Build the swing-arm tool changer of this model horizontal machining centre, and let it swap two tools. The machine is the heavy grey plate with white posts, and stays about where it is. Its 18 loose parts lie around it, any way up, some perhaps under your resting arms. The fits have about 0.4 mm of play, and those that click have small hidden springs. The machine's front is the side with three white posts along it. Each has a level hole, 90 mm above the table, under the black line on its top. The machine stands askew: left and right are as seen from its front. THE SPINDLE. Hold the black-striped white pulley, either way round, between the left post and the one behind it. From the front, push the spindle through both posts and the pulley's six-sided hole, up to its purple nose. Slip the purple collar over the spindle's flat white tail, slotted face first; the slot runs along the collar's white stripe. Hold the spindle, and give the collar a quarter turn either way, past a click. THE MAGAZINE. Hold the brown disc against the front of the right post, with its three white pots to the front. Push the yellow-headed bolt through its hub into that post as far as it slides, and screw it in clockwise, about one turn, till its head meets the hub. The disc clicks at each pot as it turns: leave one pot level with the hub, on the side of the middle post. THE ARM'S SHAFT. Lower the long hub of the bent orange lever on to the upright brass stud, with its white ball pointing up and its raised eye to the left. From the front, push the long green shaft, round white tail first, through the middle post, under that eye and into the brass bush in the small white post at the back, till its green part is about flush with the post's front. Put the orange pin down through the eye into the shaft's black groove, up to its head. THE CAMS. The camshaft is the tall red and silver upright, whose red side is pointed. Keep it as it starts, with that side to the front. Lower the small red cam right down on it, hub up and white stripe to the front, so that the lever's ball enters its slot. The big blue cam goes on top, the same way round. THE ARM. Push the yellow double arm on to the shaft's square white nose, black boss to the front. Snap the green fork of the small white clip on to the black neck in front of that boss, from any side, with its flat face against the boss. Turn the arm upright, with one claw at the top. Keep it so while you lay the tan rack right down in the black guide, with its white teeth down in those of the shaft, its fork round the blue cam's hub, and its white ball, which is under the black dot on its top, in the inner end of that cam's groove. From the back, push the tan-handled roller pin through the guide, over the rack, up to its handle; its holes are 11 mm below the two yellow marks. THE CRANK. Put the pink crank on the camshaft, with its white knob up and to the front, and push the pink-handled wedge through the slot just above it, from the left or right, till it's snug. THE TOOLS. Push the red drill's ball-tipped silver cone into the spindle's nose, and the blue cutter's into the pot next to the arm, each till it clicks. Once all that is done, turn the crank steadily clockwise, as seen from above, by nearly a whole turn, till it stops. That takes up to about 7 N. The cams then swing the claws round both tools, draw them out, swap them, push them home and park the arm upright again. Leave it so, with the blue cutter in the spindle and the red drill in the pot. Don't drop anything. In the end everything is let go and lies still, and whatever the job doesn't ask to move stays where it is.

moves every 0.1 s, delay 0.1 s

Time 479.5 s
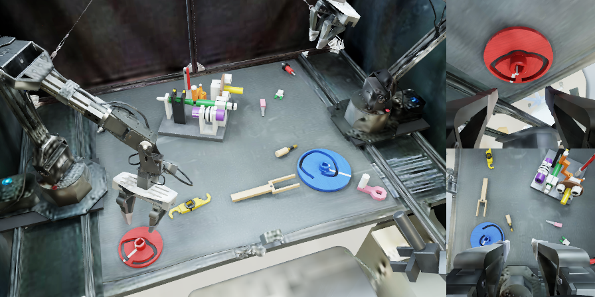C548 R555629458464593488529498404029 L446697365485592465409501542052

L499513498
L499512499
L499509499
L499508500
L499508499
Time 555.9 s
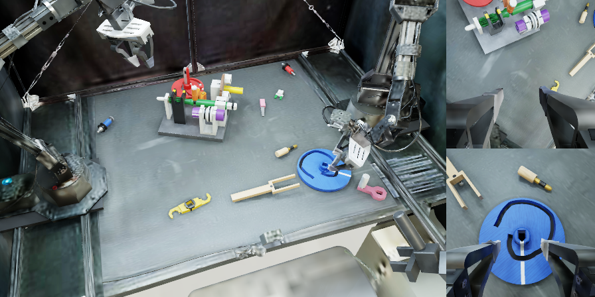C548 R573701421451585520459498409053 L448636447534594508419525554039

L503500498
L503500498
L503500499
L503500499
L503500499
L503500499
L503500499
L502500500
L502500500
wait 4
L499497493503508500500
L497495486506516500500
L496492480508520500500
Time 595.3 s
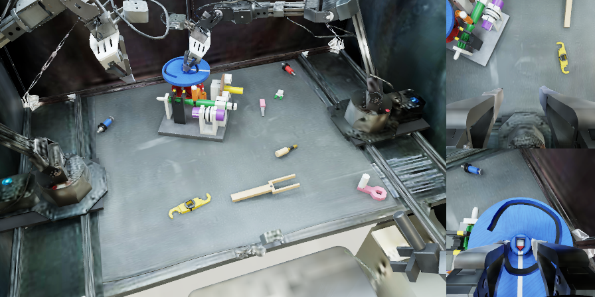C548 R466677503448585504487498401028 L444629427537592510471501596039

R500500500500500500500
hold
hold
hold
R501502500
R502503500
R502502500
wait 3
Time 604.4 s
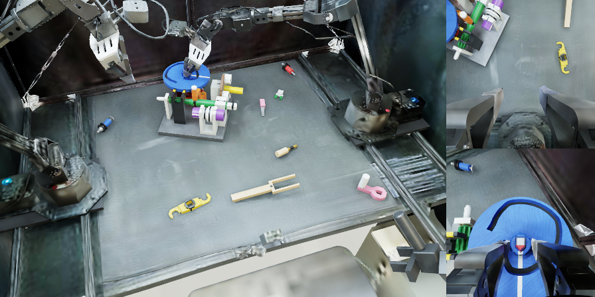C548 R466683503448585509482499402028 L444629427537592510471501596039

R500508499
R500507499
R500508499
R500508499
R500507499
R500507499
R500507499
R500507499
R500507499
R500507499
R500507499
R500507499
R500505500
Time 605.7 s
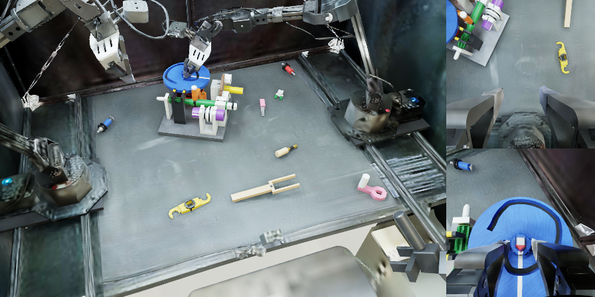C548 R466684503448585509482499402028 L444629427537592510471501596039

R500503500
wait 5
R500502500
R500503500
R500502500
hold
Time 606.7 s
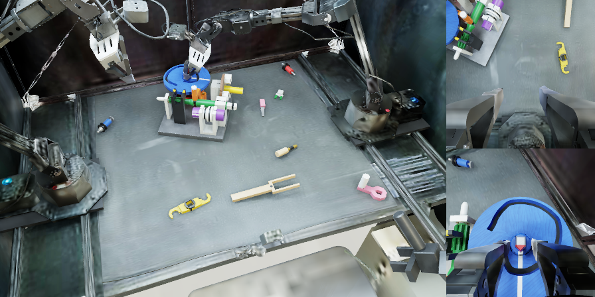C548 R466685503449585508482499402028 L444629427537592510471501596039

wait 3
R500501500
R500502500
R500502500
R500503500
R500503500
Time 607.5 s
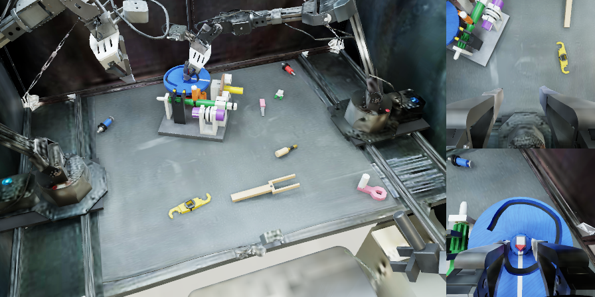C548 R466686503449585508482499402028 L444629427537592510471501596039

hold
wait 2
R500502500
R500502500
R500502500
hold
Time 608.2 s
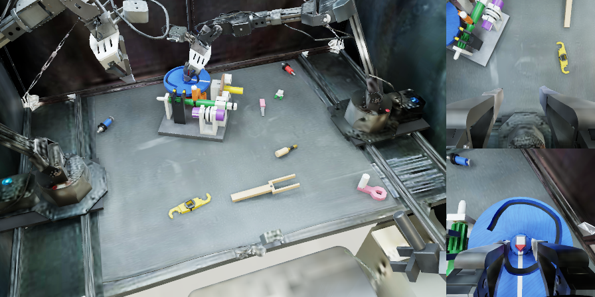C548 R466687503449585508482499402028 L444629427537592510471501596039

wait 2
R500501500
hold
R500502500
R500503500
R500503500
hold
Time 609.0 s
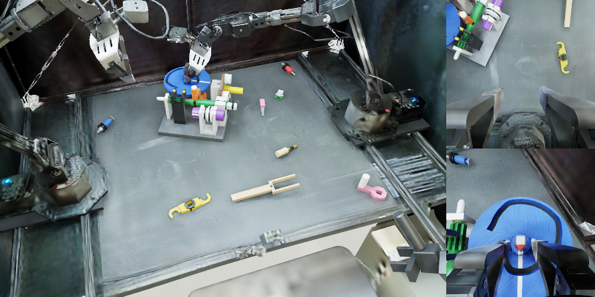C548 R466688503449585508482499402028 L444629427537592510471501596039

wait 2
R500501500
R500503500
R500503500
R500500500
hold
R500499500
R501498500
R501498499
R501498499
R501497499
R501497499500500500514
R501496499500500500512
R501496499500500500508
R501496499
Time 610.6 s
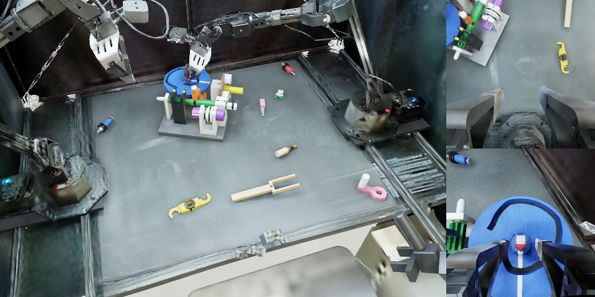C548 R466688503449586508482499402039 L444629427537592510471501596039

R500496499
R500496499
R500496499
R500496499
R500496499
R500496499
R502492499
R504488498
R506484498
R507482498
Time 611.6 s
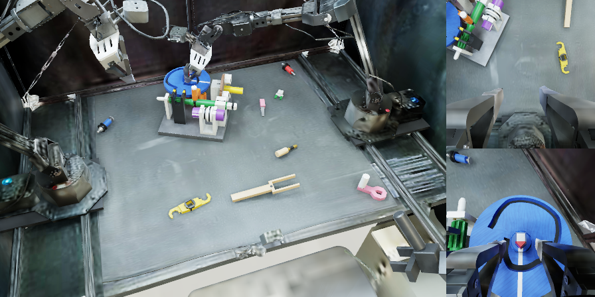C548 R468686502449586508482499402039 L444629427537592510471501596039

R508481498
R508481498
R508481498
R508482499
R505466497499501501500
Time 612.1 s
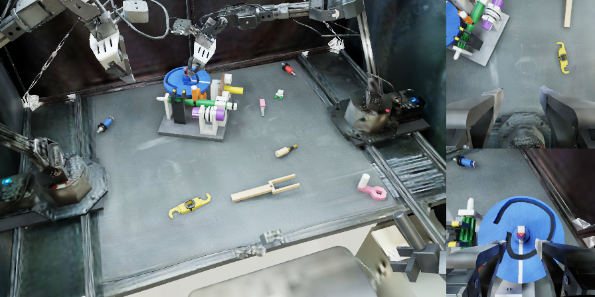C548 R471679501449586508482499402039 L444629427537592510471501596039

R502450495498503501500
R499444490496506503517
R498447484494508503517
R498460478492510503510
R499468474491512503500
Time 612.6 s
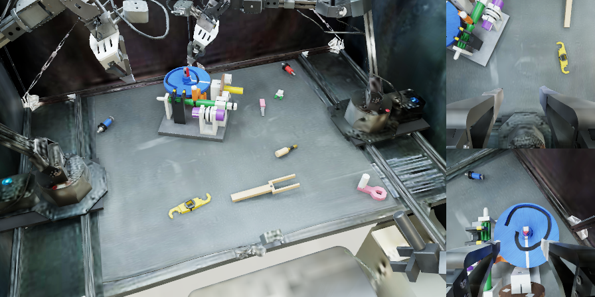C548 R472662496450587506471490405055 L444629427537592510471501596039

R499477470489514503500
R499485467488515503500
R499490466487515502500
R500491465487516502500
R501494465487516501500
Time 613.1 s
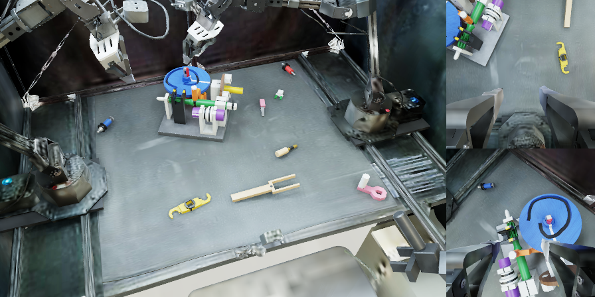C548 R472658482450586502448472419055 L444629427537592510471501596039

R502496465487516500500
R502498465487516500500
R502499465487516499500
R503498465487516499500
R503499465487516499500
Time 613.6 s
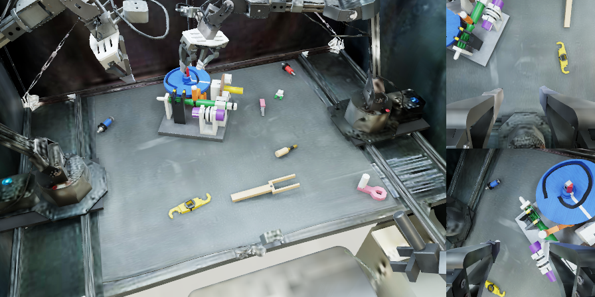C548 R473658469451587498431459441055 L444629427537592510471501596039

R503498465487516499500
R503499465487516498500
R503499464487516497500
R502498465487517497500
R500498464488517498500
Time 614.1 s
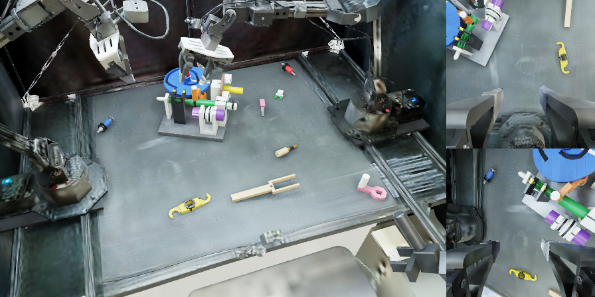C548 R474657454453588493417453472055 L444629427537592510471501596039

R499500465488516498500
R499501464488516497500
R499502465488516496500
R499501465489517496500
R499502464489517496500
